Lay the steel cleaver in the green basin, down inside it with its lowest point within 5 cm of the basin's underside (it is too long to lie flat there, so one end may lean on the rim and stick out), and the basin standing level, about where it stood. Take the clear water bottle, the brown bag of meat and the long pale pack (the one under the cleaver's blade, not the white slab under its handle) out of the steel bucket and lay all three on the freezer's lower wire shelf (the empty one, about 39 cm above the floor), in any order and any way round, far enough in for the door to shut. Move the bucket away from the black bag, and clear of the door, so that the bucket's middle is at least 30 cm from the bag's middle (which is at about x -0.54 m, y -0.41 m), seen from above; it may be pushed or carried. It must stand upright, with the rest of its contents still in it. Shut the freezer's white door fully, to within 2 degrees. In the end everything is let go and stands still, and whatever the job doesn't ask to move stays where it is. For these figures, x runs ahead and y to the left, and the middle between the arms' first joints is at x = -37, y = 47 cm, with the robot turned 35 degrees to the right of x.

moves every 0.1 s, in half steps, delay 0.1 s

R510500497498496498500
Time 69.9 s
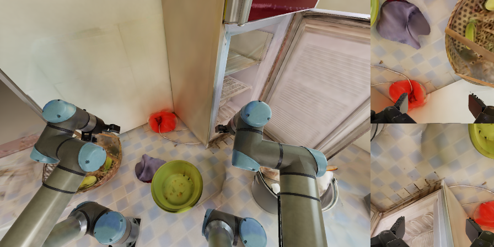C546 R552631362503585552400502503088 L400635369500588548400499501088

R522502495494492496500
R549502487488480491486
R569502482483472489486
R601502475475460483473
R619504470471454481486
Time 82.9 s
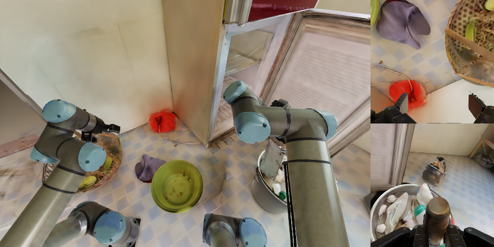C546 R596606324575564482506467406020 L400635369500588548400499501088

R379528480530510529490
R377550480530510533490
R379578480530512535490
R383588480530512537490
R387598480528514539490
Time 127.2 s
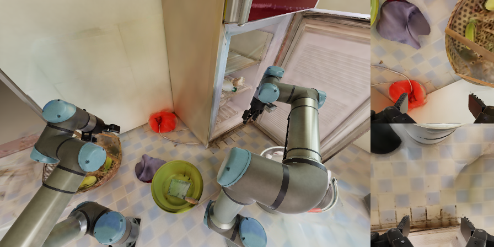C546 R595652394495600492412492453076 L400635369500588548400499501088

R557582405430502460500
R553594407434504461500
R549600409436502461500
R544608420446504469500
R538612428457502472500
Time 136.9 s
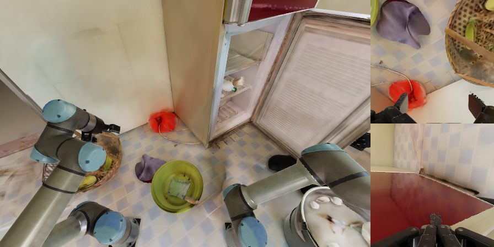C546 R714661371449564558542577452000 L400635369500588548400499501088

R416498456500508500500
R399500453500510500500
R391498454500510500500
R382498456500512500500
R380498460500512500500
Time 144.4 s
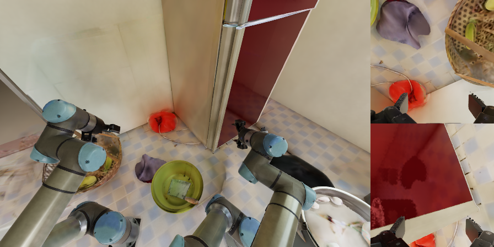C546 R567650378487564575510576436088 L400635369500588548400499501088

hold
hold
hold
hold
hold
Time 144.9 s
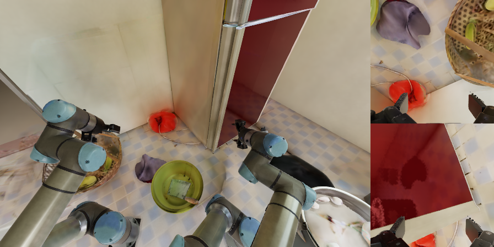C546 R567649378487564575510577436088 L400635369500588548400499501088

hold
hold
hold
hold
hold
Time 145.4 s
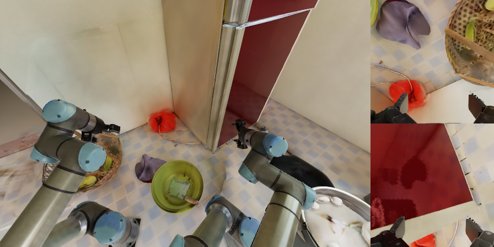C546 R567649378487564575510577436088 L400635369500588548400499501088

hold
hold
hold
hold
hold
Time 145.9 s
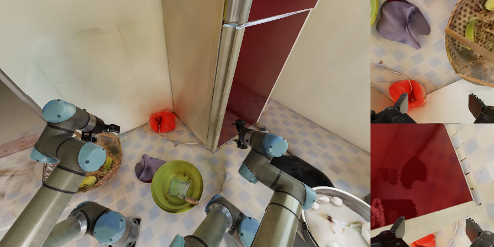C546 R567649378487564575510577436088 L400635369500588548400499501088

done
